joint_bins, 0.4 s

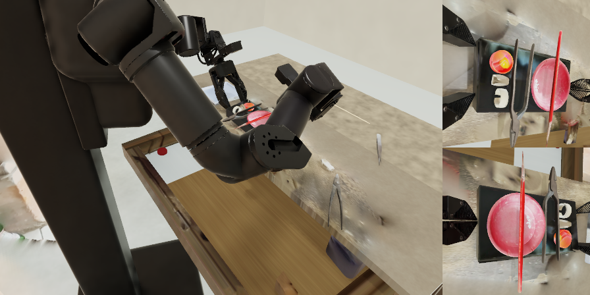R joints -41 -31 51 -100 14 27 84, 396 -28 26, -18 45 -88, 93 38 0, 0. L joints 19 30 3 -137 -24 48 -74, 324 198 20, 27 -52 -81, -89 -45 0, 69. Camera 34 -772 603, 18 77 -61, 97 -23 0

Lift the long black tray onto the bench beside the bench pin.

122 128 134 134 123 126 126 0 127 128 127 131 128 126 129 170
